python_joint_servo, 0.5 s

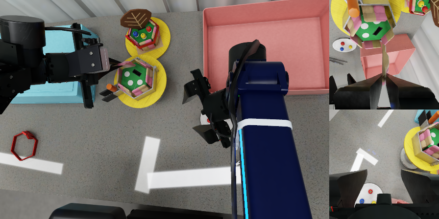R joints -2 121 92 -66 -35 60, 382 -155 180, -8 61 -79, 90 38 20, 60. L joints -17 124 106 -39 33 63, 485 6 252, 26 -66 -71, 96 12 24, 6. Camera 322 -210 726, 13 21 -97, 3 -98 -21
right.servo_j([-0.039, 2.106, 1.612, -1.157, -0.604, 1.040])
right.gripper.move(0.060)
left.servo_j([-0.300, 2.161, 1.846, -0.689, 0.582, 1.094])
left.gripper.move(0.006)

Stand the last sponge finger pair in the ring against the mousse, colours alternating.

right.servo_j([-0.041, 2.107, 1.612, -1.158, -0.598, 1.034])
left.servo_j([-0.279, 2.349, 2.060, -0.778, 0.465, 0.711])
left.gripper.move(0.000)
